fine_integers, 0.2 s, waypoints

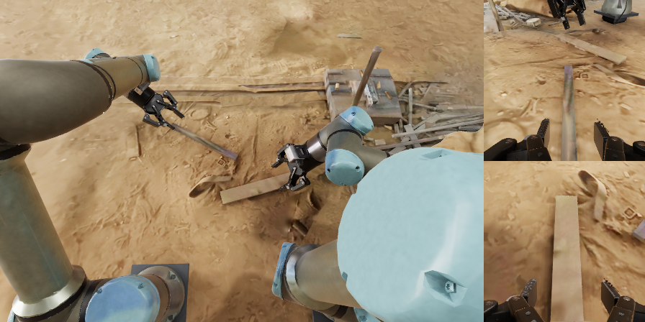R 336 -110 64, -14 50 -85, 97 26 0, 74. L 555 243 65, -40 -73 -56, -88 48 0, 52. Camera 72 23 809, 40 -2 -92, -2 -100 1
33567,-10996,6399,-16229,-21195,-4564,7413,55462,24258,6543,11320,-19151,6009,5242

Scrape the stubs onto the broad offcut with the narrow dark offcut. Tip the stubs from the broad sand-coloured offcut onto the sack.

33497,-10996,5290,-16283,-21260,-4561,6771,55479,24258,5456,11331,-19144,6006,5173
